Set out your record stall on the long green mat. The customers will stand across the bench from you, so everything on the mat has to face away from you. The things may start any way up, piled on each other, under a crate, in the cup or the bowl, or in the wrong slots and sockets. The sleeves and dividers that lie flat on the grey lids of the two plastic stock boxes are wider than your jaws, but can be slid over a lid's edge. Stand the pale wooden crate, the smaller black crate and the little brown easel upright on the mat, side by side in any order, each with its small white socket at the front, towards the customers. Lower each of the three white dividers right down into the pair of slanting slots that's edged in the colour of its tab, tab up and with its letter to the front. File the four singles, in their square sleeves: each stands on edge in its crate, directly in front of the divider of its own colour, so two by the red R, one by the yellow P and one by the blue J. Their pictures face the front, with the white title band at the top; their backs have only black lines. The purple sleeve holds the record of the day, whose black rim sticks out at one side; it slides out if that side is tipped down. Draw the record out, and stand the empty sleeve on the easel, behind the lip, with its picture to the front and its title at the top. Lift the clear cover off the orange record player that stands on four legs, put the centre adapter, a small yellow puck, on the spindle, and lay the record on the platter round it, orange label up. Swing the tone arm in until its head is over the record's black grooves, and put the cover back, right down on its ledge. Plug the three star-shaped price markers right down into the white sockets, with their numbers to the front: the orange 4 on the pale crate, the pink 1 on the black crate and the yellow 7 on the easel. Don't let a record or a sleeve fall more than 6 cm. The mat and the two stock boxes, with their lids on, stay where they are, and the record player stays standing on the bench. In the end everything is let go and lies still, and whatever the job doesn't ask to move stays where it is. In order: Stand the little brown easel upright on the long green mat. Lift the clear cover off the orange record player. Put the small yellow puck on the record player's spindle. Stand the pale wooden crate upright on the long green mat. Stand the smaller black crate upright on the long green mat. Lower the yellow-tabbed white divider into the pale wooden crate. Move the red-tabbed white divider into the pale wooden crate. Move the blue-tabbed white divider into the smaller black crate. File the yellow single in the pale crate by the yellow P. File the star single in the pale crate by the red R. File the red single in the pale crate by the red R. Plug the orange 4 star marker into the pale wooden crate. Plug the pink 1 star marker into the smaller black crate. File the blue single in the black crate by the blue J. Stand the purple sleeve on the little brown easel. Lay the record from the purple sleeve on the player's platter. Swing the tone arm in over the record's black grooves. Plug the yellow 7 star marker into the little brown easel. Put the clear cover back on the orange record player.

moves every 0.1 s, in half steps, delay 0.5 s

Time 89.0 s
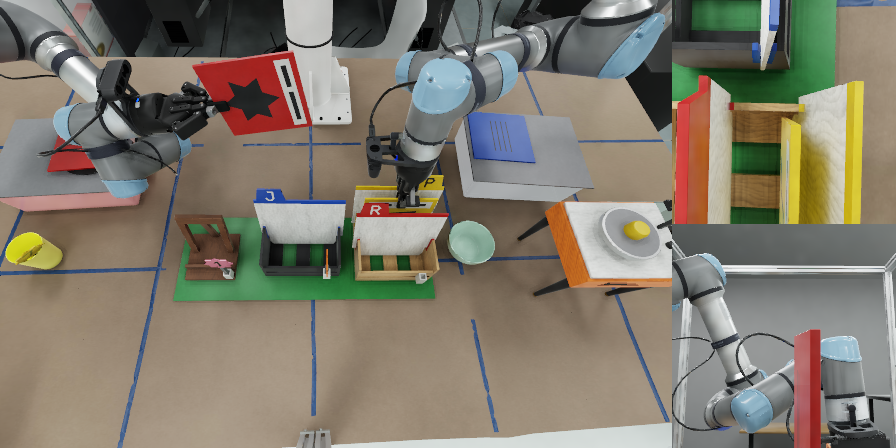C565 R451611363598482505505500400006 L540658337502600491498509600016

L362366576503504612500
L358362583502506618500
L358360587502506620500
L358360589504506622500
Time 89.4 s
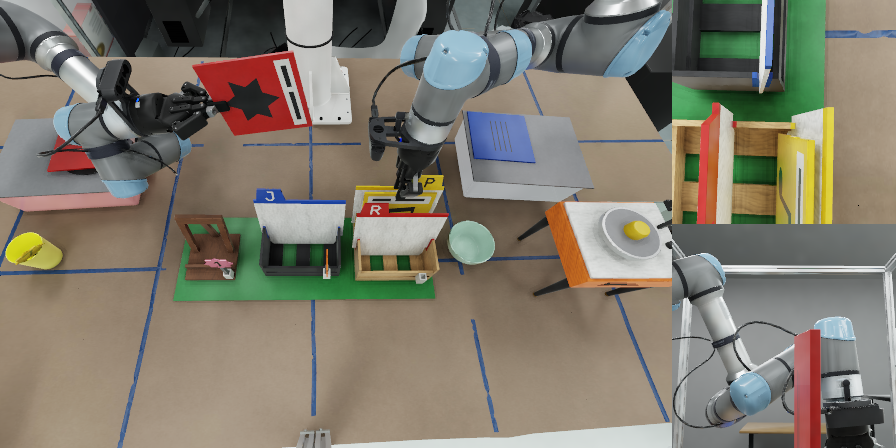C565 R451611363598482505505500400006 L535646340488599490497510600027

L353358593504506626500
L355362593504508624500
L361364592504506622500
L380380580505506606500
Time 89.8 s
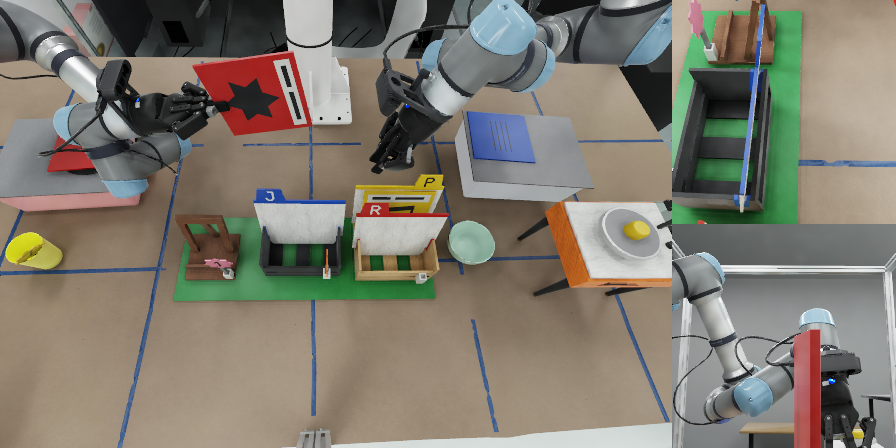C565 R451611363598482505505500400006 L518630348446584490494508600027

L405398568506506590500
L438430547505504560500
L465456528502504536500
L481476515501502520500
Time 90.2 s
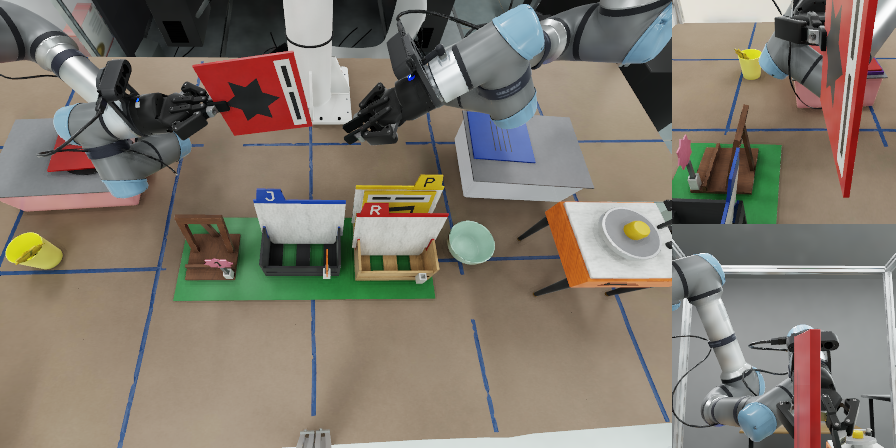C565 R451611363598482505505500400006 L502616356415553491493505600027

L492488508500500510500
L496494504
L498498502
hold
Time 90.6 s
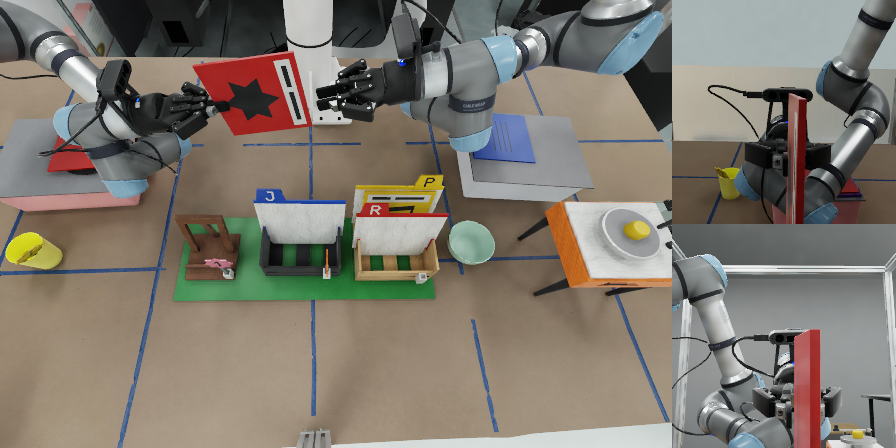C565 R451611363598482505505500400006 L491605364402521494494501600027

hold
hold
hold
L478506497
